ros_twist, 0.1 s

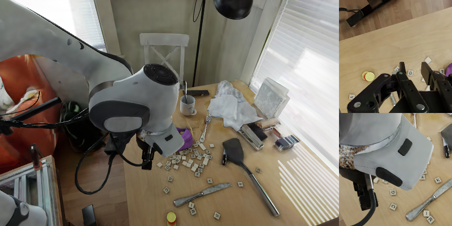R 419 -53 209, -11 10 -99, 53 85 3, 33. Camera 325 -344 723, 37 61 -70, 86 -51 1

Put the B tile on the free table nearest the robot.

twist: {linear: {x: 0.069, y: -0.094, z: -0.052}, angular: {x: -0.04, y: -0.05, z: -0.24}}
gripper: {position: 0.033}
